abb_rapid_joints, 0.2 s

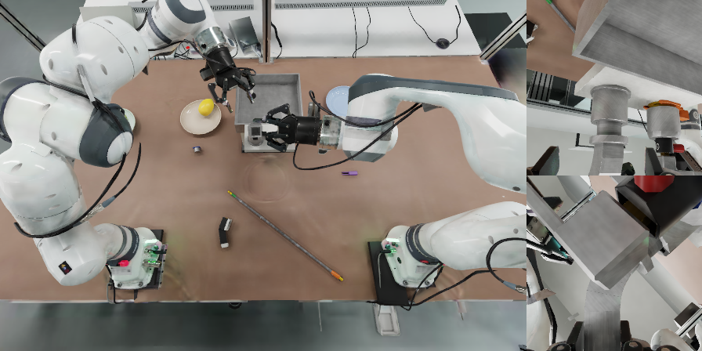R joints 21 -13 34 -139 141 141 -15, 298 39 390, 19 97 -15, -64 0 -77, 31. L joints -50 32 31 -80 -59 67 -52, 406 90 349, -75 -42 -52, 51 -86 -4, 70. Camera -54 20 937, 35 1 -94, -1 -100 -1
T_ROB_R: MoveAbsJ [21.2,-13.2,34.4,-138.9,141.3,140.6,-15.5], vmax, fine, tool0;
T_ROB_R: g_MoveTo 30.6;
T_ROB_L: MoveAbsJ [-50.2,31.7,30.8,-80.2,-59.1,67.3,-51.6], vmax, fine, tool0;
T_ROB_L: g_MoveTo 70.1;

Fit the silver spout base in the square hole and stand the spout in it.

T_ROB_R: MoveAbsJ [21.2,-12.2,34.7,-138.0,140.6,141.1,-15.2], vmax, fine, tool0;
T_ROB_R: g_MoveTo 0.0;
